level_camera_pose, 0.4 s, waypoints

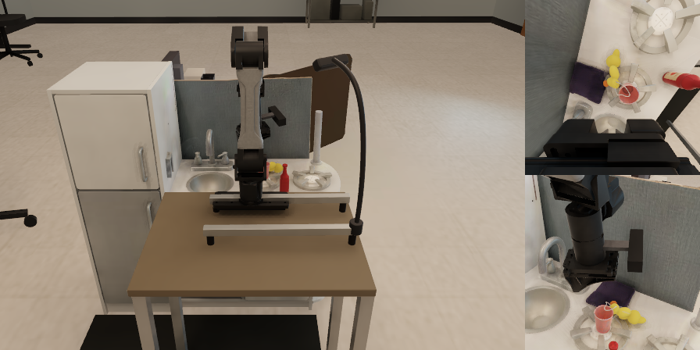R -70 629 1286, 3 99 16, 37 14 -92, 14. Camera 740, 0 49 87, 100 0 0
R482657572503599516537514408014

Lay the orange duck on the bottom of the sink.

R484656573503599517537515408053
